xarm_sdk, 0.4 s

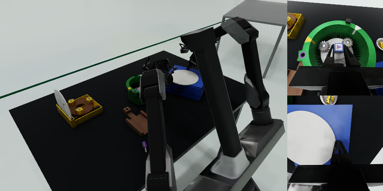R 420 -326 109, 41 14 -90, 37 -93 3, 0. L 489 -23 90, 84 13 -52, 14 -99 -2, 24. Camera -218 593 694, 61 -53 -59, -66 -75 0
right.set_servo_cartesian([419.6, -325.9, 109.0, 178.3, -25.9, 22.7])
right.set_gripper_position(0)
left.set_servo_cartesian([488.7, -23.0, 90.2, -177.8, -58.4, 5.9])
left.set_gripper_position(218)

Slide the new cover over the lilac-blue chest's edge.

right.set_servo_cartesian([410.7, -312.6, 105.1, 179.3, -24.8, 22.5])
left.set_servo_cartesian([489.1, -23.7, 92.0, -177.5, -58.9, 11.8])
left.set_gripper_position(0)
